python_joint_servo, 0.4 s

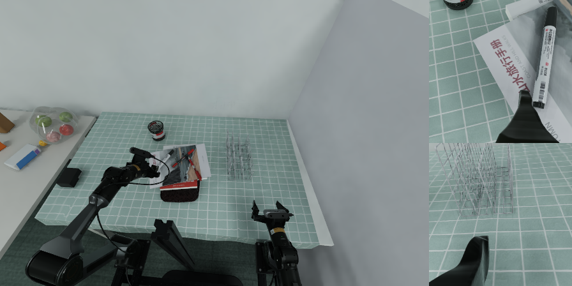R joints 4 1 2 10 20 -2, 176 -277 125, 93 8 -35, 5 -99 -10, 100. L joints -11 62 -50 -1 41 7, 297 233 195, 62 -17 -76, -29 -96 -2, 42. Camera -113 -39 904, 62 0 -79, 3 -100 3
right.servo_j([0.062, 0.015, 0.032, 0.173, 0.356, -0.030])
right.gripper.move(0.100)
left.servo_j([-0.199, 1.077, -0.877, -0.015, 0.719, 0.118])
left.gripper.move(0.042)

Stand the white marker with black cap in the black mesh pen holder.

left.servo_j([-0.247, 1.444, -1.290, -0.012, 0.968, 0.158])
left.gripper.move(0.035)
